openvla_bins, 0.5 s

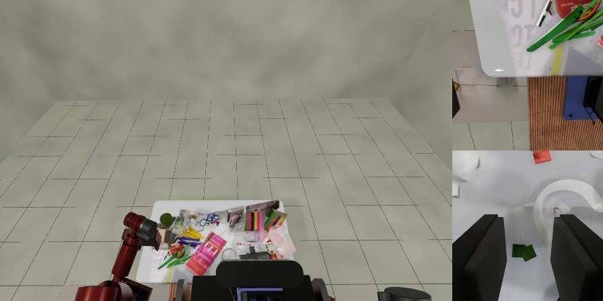R 138 580 1286, -6 25 97, 99 -10 9, 25. L -375 465 1124, 2 69 72, 100 1 -3, 78. Camera 1360, -1 -70 -71

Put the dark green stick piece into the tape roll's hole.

128 133 133 128 127 128 77 128 128 128 128 128 128 254
